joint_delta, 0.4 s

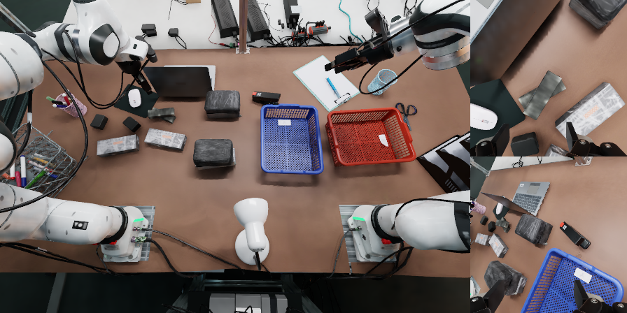R joints 18 -13 -7 -131 49 125 -36, 503 -292 359, 13 67 -73, 37 -72 -59, 84. L joints -6 4 -3 -120 0 122 42, 543 428 232, -3 0 -100, -79 -61 2, 69. Camera -11 34 933, 32 2 -95, 0 -100 -2

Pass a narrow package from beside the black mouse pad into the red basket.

R555489496417732532284494 L496537489461516585629501
